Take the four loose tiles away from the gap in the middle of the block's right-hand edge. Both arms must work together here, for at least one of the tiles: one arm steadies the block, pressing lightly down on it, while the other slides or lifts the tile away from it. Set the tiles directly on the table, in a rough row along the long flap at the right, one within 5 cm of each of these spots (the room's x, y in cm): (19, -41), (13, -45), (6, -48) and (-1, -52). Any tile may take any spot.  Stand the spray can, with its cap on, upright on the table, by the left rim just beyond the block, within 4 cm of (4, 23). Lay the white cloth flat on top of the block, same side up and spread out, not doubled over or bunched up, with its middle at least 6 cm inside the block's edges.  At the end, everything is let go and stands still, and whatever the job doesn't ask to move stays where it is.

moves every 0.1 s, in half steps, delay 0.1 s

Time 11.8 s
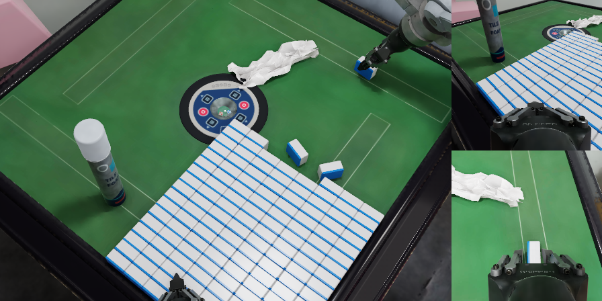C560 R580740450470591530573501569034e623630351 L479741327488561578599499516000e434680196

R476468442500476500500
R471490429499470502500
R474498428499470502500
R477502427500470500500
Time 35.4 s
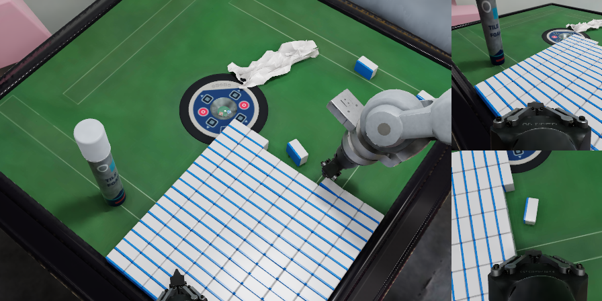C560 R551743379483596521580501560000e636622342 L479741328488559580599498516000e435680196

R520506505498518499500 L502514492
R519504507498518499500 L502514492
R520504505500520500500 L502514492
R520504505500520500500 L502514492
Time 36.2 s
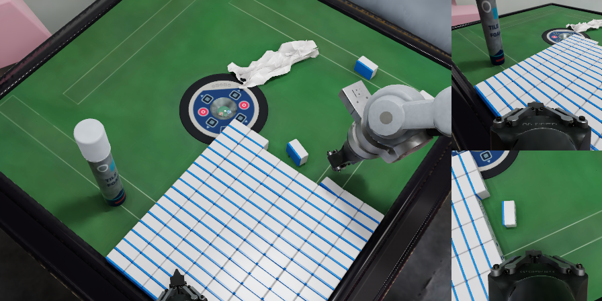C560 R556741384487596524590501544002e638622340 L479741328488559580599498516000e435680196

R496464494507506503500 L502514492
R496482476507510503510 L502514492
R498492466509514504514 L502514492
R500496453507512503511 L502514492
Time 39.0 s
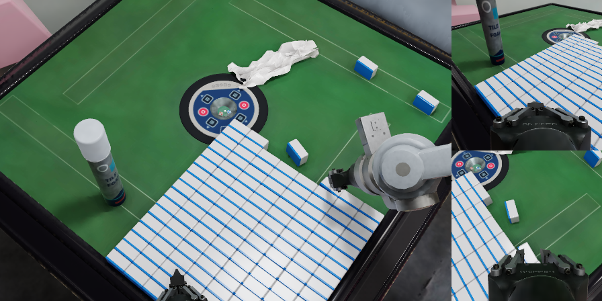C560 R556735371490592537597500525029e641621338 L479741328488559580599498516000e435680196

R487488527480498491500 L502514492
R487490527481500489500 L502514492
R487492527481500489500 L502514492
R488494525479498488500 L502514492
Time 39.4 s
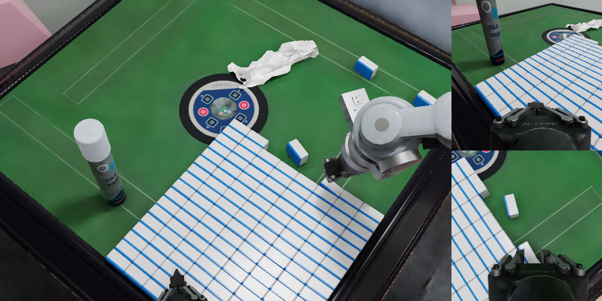C560 R555734374497597524596497527029e636622342 L479741328488559580599498516000e435680196

R492494521488500492500 L502514492
R492494521492500494500 L502514492
R495498511486498493500 L502514492
R491496518487498494500 L502514492
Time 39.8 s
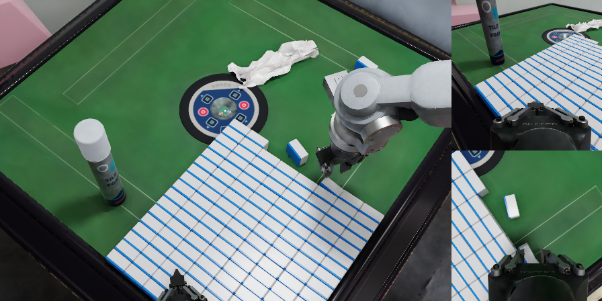C560 R554734376503599512596493528029e630622347 L479741328488559580599498516000e435680196

R493498519488500492500 L502514492
R492500516486500491500 L502514492
R491498518488498492500 L502514492
R496498514494500495500 L502514492
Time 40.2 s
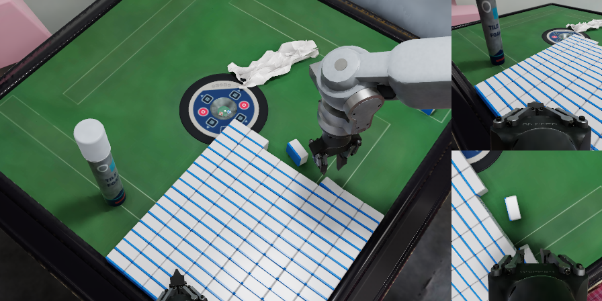C560 R552735378510600501595491530029e623622352 L479741328488559580599498516000e435680196

R497496507 L502514492
R498496504 L502514492
R496496503 L502514492
R497498501 L502514492
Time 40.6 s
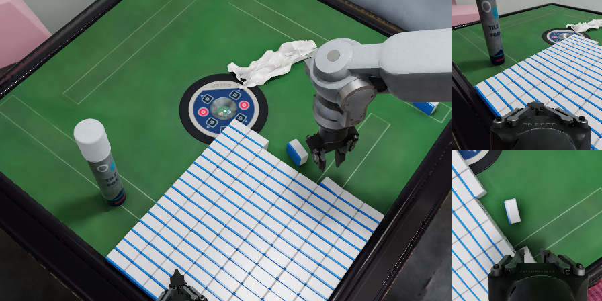C560 R552734379511599500595490530029e621622353 L479741328488559580599498516000e435680196

L502514492
L502514492
L502514492
L502514492
L502514492
L502514492
L502514492
L502514492
R500508500 L502514492
R500518500 L502514492
R502526501 L502514492
R504530500 L502514492
R504528500 L502514492
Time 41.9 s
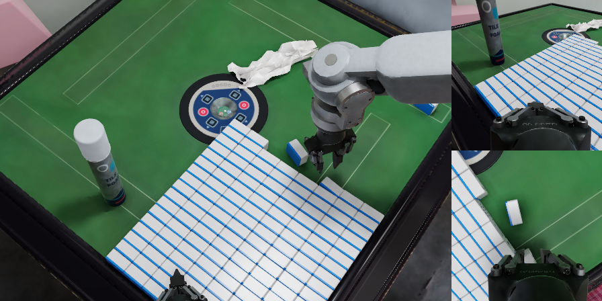C560 R551737379510600501595490530029e620622354 L479741328488559580599498516000e435680196

R505526498 L502514492
R509518495 L502514492
R512510493 L502514492
R515506492 L502514492
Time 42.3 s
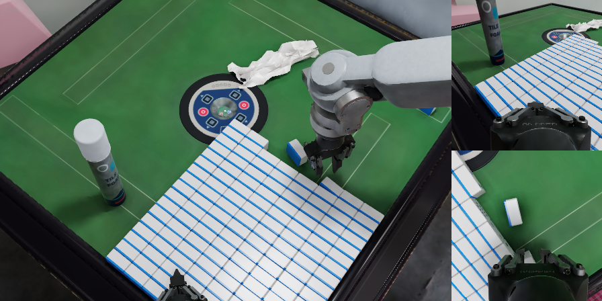C560 R552741379510599501595490530029e619623354 L479741328488559580599498516000e435680196

R516506490 L502514492
R516506490 L502514492
R516506490 L502514492
R516504494 L502514492
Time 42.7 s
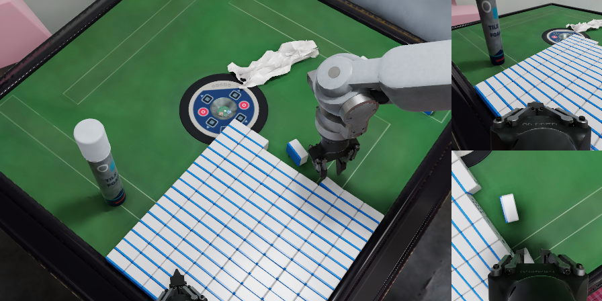C560 R554741378510600501595490530029e621623353 L479741328488559580599498516000e435680196

R516504499 L502514492
R518506500 L502514492
R521506503 L502514492
R521506503 L502514492
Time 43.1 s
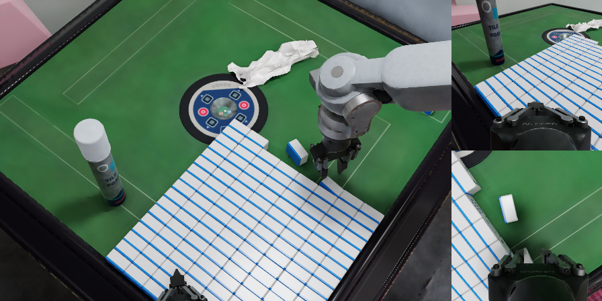C560 R555741379509600501595491530030e622623353 L479741328488559580599498516000e435680196

R522506501 L502514492
R522506501 L502514492
R522506501 L502514492
R521506499 L502514492
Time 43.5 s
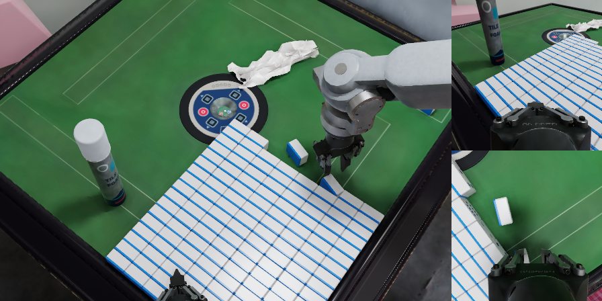C560 R557741381509600501595491530030e623623352 L479741328488559580599498516000e435680196

R520506496 L502514492
R513504500 L502514492
R507504503 L502514492
R501502507 L502514492
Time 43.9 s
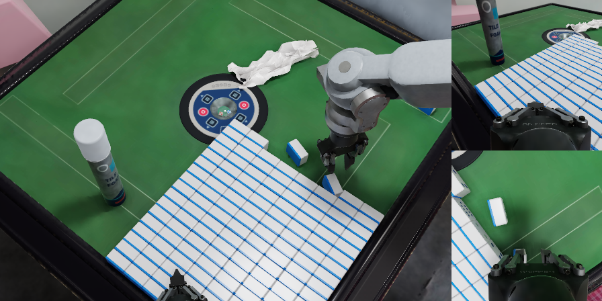C560 R558741381510600501595490530030e623623352 L479741328488559580599498516000e435680196

R499502511 L502514492
R497500512 L502514492
R497498512 L502514492
R496498509 L502514492
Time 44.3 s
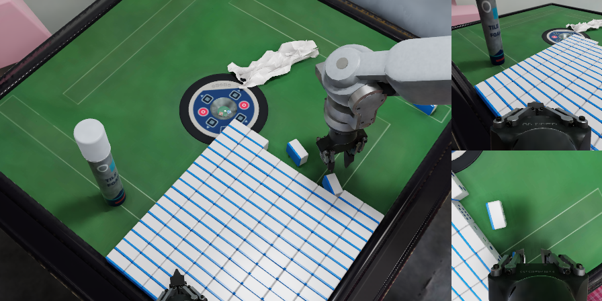C560 R558742383511599500595490530030e622623352 L479741328488559580599498516000e435680196

R497498505 L502514492
L502514492
L502514492
L502514492
L502514492
L502514492
L502514492
L502514492
L502514492
L502514492
L502514492
L502514492
L502514492
R490502498507500508500 L502514492
R482502496516500514500 L502514492
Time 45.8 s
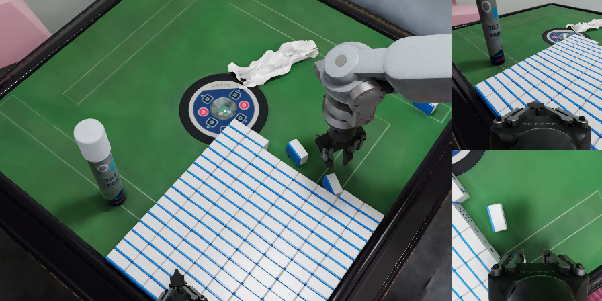C560 R556741384508600503595491530030e623623352 L479741328488559580599498516000e435680196

R482502487515498516500 L502514492
R479504484514498518500 L502514492
R482504487513500515500 L502514492
R487504485510500511500 L502514492
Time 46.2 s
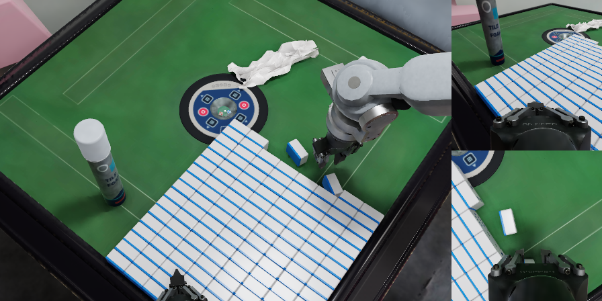C560 R552741384498599514596498529030e628623349 L479741328488559580599498516000e435680196

R495504482507498508500 L502514492
R507506477507498503500 L502514492
R510506474508500502500 L502514492
R510506469505500503500 L502514492
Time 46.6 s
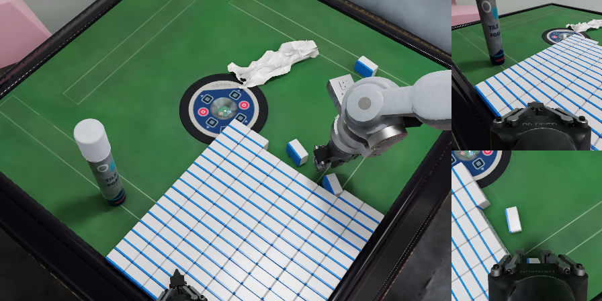C560 R551741382493598521595501530030e632623346 L479741328488559580599498516000e435680196

R511506472505500503500 L502514492
R510506474505500503500 L502514492
R508506479502500501480 L502514492
R506506487500500500480 L502514492
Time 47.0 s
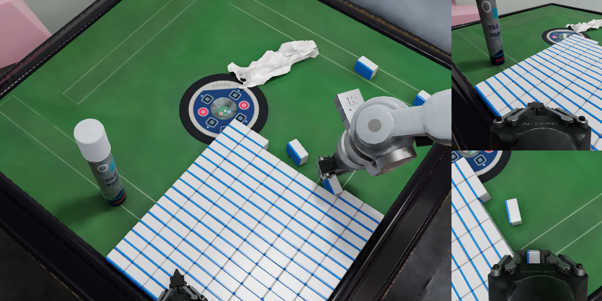C560 R553742378491596525595501530027e634622344 L479741328488559580599498516000e435680196

R501490498500500500486 L502514492
R502474501500500500488 L502514492
R506444505500500500488 L502514492
R510424507500500500488 L502514492
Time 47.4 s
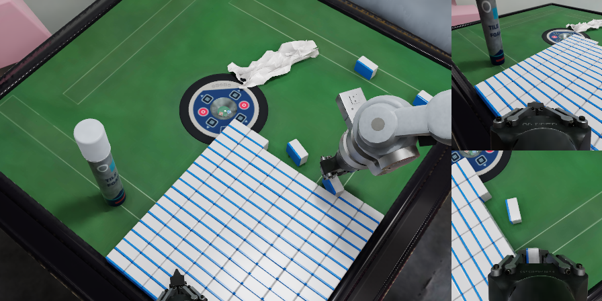C560 R553738377491596525595501530022e636622342 L479741328488559580599498516000e435680196

R506448505 L502514492
R499482502 L502514492
L502514492
L502514492
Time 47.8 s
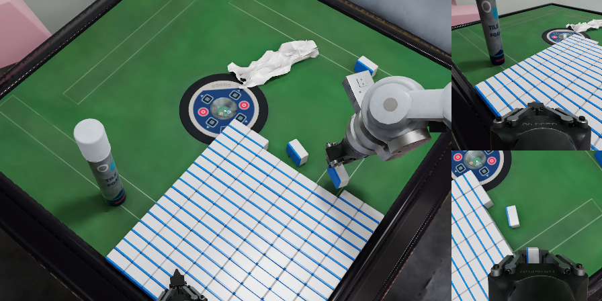C560 R554730378491596525595501530022e641621338 L479741328488559580599498516000e435680196

L502514492
L502514492
L502514492
L502514492
L502514492
L502514492
L502514492
L502514492
L502514492
R514500522500494500490 L502514492
R528500544500490500490 L502514492
R541500563502492501490 L502514492
R540498565502490501490 L502514492
R542498566501490498490 L502514492
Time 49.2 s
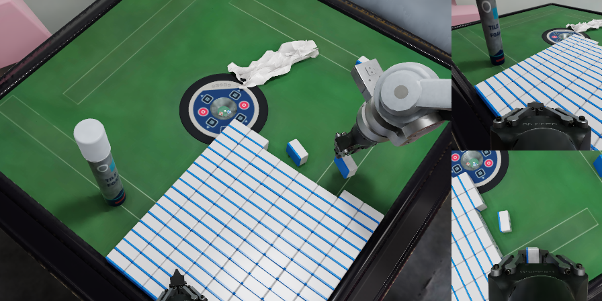C560 R559731386489596524593501537022e642621336 L479741328488559580599498516000e435680196

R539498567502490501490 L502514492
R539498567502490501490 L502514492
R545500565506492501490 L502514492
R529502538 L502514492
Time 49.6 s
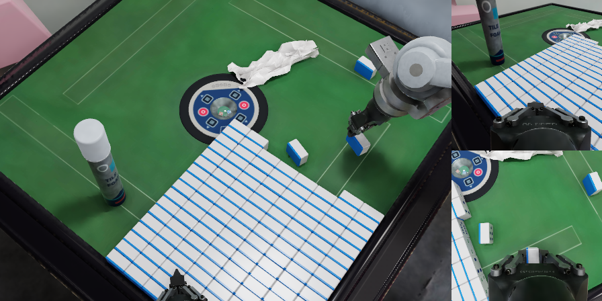C560 R567730400485595526589501546020e644621334 L479741328488559580599498516000e435680196

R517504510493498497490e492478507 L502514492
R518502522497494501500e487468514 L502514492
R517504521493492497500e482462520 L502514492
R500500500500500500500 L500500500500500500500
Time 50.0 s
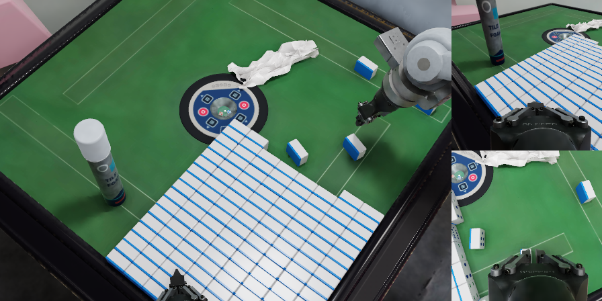C560 R569730403485595526588502547010e644619334 L479741328488559580599498516000e435680196

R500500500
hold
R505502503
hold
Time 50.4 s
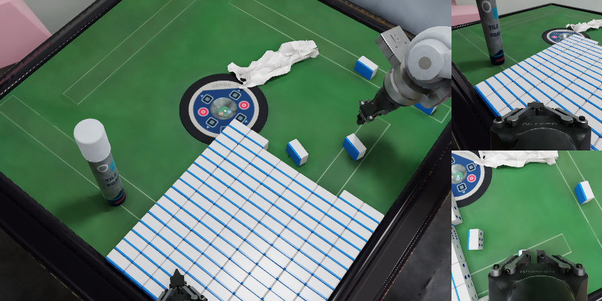C560 R569730403485595526588502547010e644617334 L479741328488559580599498516000e435680196

hold
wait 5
R500508487505498503516
R501514474509496504516
R503518461507496503511
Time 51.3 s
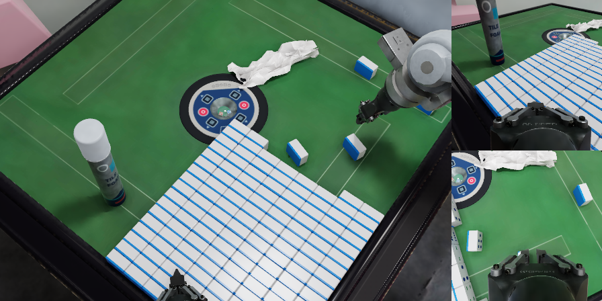C560 R570730403483594529588501547018e644616333 L479741328488559580599498516000e435680196

R500516467507496503500
R499510478
R500510480501498503511
R500506487503500504511
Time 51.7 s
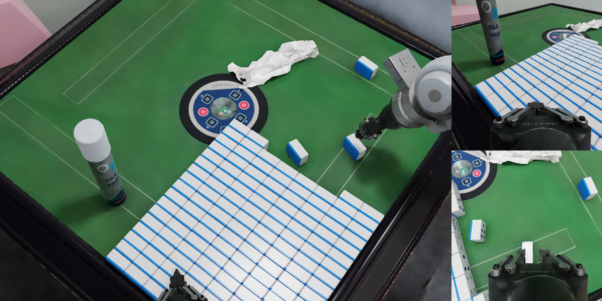C560 R570733398480592533587501549026e645612331 L479741328488559580599498516000e435680196

R504508482502500501508
R501508483502498501500
R501508485504498502500
R499508484
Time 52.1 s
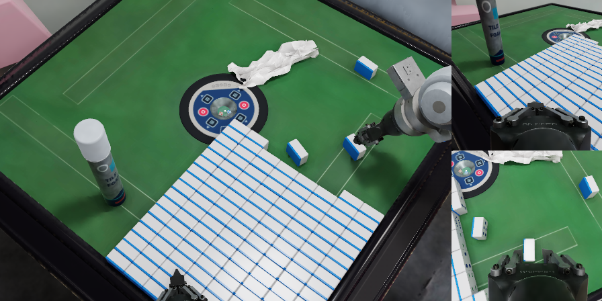C560 R570734396479591535587501549035e646611331 L479741328488559580599498516000e435680196

R498506486502498501500
R499502493
R501502494
hold
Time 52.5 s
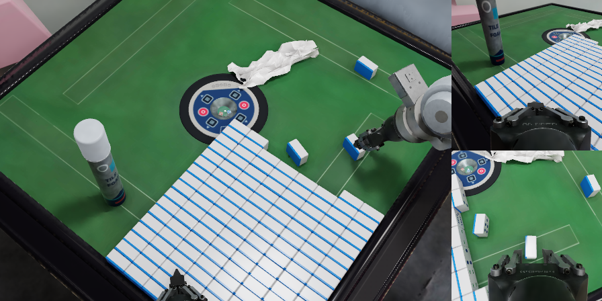C560 R570734394478591536587501550035e646611331 L479741328488559580599498516000e435680196

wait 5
R497518507500502500500
R493536514
R491544515
R492538516
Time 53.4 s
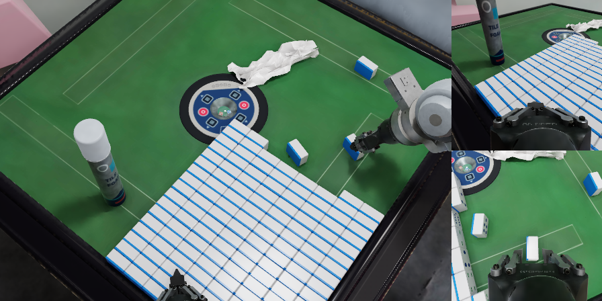C560 R569739395478591536587501550035e645613332 L479741328488559580599498516000e435680196

R497522512500502500474
R499510506500502500474
R501504503500502500482
R500502500500502500489
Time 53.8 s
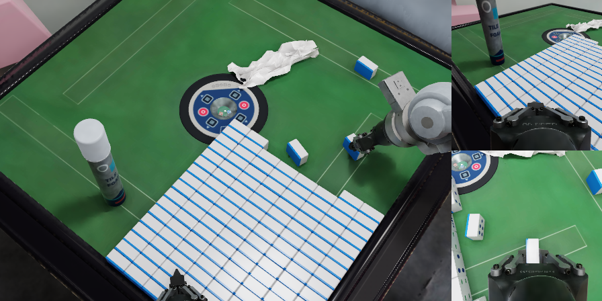C560 R568742397478590537587501549022e644616334 L479741328488559580599498516000e435680196

R500488500500500500489
R500472500500500500489
R502442510
R504418520
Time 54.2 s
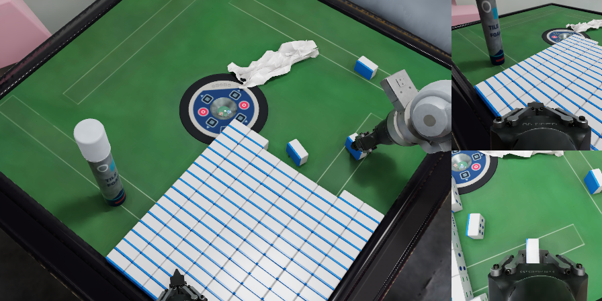C560 R569738396479591536587501549022e644614333 L479741328488559580599498516000e435680196

R502442519
R496476509
R494498499
R496498500
